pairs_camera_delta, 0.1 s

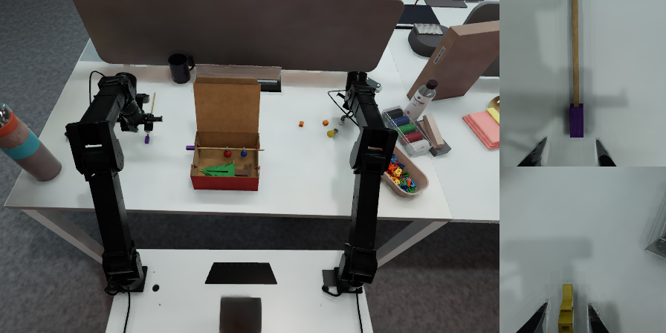R 424 -221 1149, 45 0 89, 72 60 -36, 26. L -374 -122 1037, -4 37 93, 100 -3 5, 31. Camera 871, 3 -54 -84

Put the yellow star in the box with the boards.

R: position x=+0 y=+2 z=+6 rotation rx=-0.7 ry=-0.5 rz=-0.3 grip=-1 | L: position x=+0 y=+0 z=+0 rotation rx=+0.0 ry=-0.1 rz=+0.1 grip=-1
